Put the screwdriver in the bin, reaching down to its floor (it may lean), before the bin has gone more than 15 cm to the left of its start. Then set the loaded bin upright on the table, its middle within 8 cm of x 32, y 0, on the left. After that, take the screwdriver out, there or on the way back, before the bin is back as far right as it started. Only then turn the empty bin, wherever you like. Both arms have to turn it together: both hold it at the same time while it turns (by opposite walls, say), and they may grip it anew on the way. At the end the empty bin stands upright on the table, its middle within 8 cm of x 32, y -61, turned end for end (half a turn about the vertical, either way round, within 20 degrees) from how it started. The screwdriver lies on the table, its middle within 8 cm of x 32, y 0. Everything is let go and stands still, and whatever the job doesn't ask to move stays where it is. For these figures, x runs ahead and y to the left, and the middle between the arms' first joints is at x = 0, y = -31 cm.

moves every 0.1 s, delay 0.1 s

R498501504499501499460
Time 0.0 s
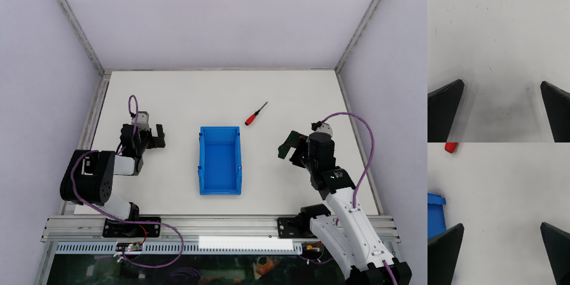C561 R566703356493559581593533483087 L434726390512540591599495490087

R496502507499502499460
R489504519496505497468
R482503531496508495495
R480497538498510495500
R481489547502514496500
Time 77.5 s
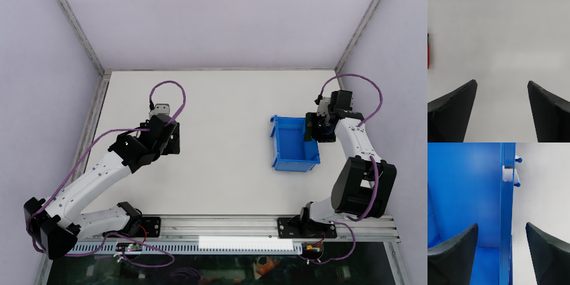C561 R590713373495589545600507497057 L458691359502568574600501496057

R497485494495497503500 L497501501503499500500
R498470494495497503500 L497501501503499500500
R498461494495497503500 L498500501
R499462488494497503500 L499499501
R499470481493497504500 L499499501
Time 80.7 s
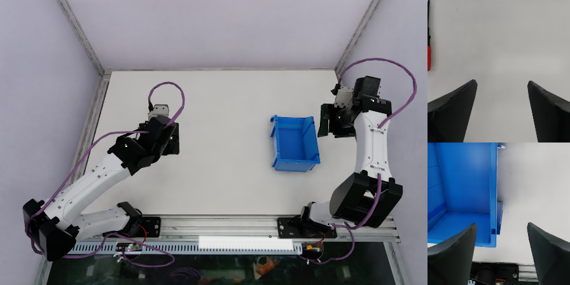C561 R595691365494590543600507498057 L457691359501565576600501497057

R498503496497498503500
R498503496497498503500
R498503496497498503500
R498503497497499503500
R498503497497499503500
R498503497497499503500
R498503497497499503500
R498503497497499503500
R499503498498499502500
R499503499
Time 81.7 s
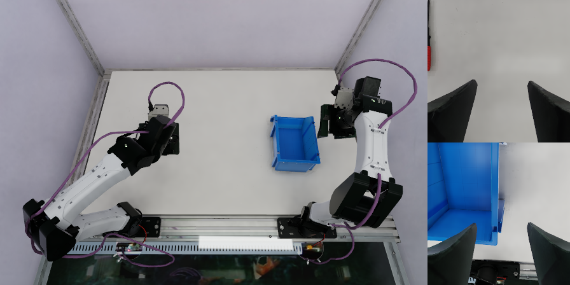C561 R595691364492591542600509498057 L457691359501565576600501497057

R500502500
R500502500
R500502500
R500502500
R500502500
R500502500
R500502500
R500502500
R500502500
R500502500
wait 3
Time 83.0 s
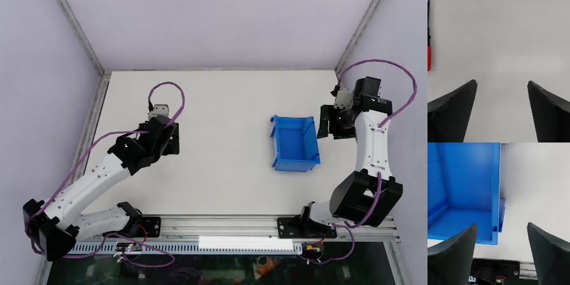C561 R595692364492591541600510499057 L457691359501565576600501497057

done
